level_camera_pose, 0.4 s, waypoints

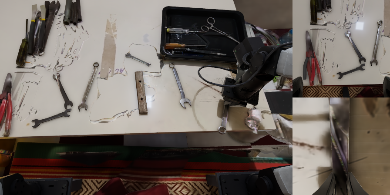R 296 541 214, 1 100 -3, 94 -3 -35, 15. L -365 254 207, 1 89 45, 100 -2 2, 91. Camera 557, 1 92 39, 100 -1 0
R574635304501600497594497465015 L409564302501589545600498502091

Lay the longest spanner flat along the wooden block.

R567623307500600500595500469000 L417574306501592538600499500074
